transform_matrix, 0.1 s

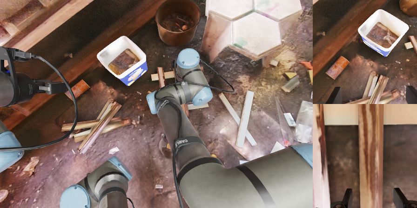R 528 -116 53, 0 -1 -100, 27 -96 1, 60. L 374 293 421, 47 -2 -88, -1 -100 2, 87. Camera 204 -85 914, 27 10 -96, 13 -99 -7
right matrix: 0.964 0.268 0.001 0.528 0.268 -0.963 -0.005 -0.116 -0.001 0.005 -1.000 0.053; gripper: 0.060
left matrix: 0.883 -0.007 0.470 0.374 0.001 -1.000 -0.016 0.293 0.470 0.015 -0.883 0.421; gripper: 0.087

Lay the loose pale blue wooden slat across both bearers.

right matrix: 0.976 0.219 0.000 0.521 0.219 -0.976 0.000 -0.142 0.000 0.000 -1.000 0.115
